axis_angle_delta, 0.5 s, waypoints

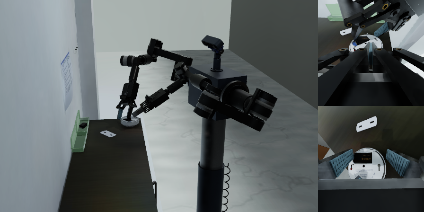R 553 -116 41, 43 49 -76, 36 -86 -36, 76. L 485 -119 52, 83 -15 -53, -18 -98 0, 0. Base. Head 0 40. Camera 1130 1671 793, -38 -86 -34, -92 40 0

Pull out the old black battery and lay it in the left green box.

right position: -0.2 0.1 2.1; rotation: -0.17 -0.22 0.96 3.5; gripper: 7.1
left position: -0.2 0.0 -0.2; rotation: 0.11 0.99 -0.02 1.2
base: 0.0 0.0 0.0
